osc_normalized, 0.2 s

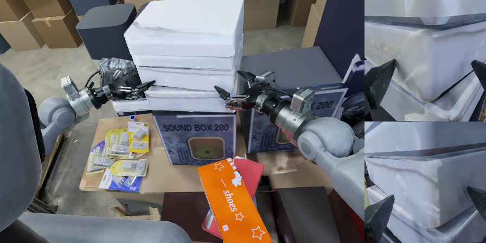R 528 -193 473, 73 69 -1, 69 -73 -1, 88. L 572 52 474, 56 -83 -1, -83 -56 0, 88. Camera -4 -193 921, 63 19 -75, 11 -98 -16

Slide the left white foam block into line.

[0.021, 0.000, -0.013, -0.001, 0.001, 0.074, -1.00, -0.057, 0.010, -0.013, -0.008, -0.009, 0.083, -1.00]
